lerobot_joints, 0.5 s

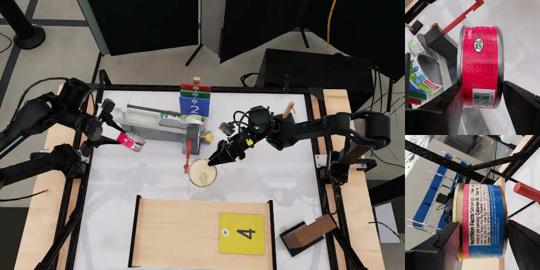R joints -13 93 43 41 -47 59, -24 -20 227, -55 83 -11, 40 14 -91, 40. L joints 45 41 46 -59 36 74, 55 262 224, -8 -75 -65, -78 46 -43, 32. Camera -303 12 1066, 40 -1 -92, 2 -100 1
{"right_j1.pos": -13.5, "right_j2.pos": 93.3, "right_j3.pos": 43.4, "right_j4.pos": 40.8, "right_j5.pos": -46.6, "right_j6.pos": 59.5, "right_grip.pos": 50, "left_j1.pos": 44.9, "left_j2.pos": 40.6, "left_j3.pos": 46.0, "left_j4.pos": -59.5, "left_j5.pos": 35.9, "left_j6.pos": 73.9, "left_grip.pos": 40}

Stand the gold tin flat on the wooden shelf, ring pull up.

{"right_j1.pos": -10.0, "right_j2.pos": 99.1, "right_j3.pos": 44.5, "right_j4.pos": 48.6, "right_j5.pos": -48.6, "right_j6.pos": 71.1, "right_grip.pos": 0, "left_j1.pos": 52.9, "left_j2.pos": 41.3, "left_j3.pos": 51.0, "left_j4.pos": -68.8, "left_j5.pos": 33.6, "left_j6.pos": 74.1, "left_grip.pos": 0}
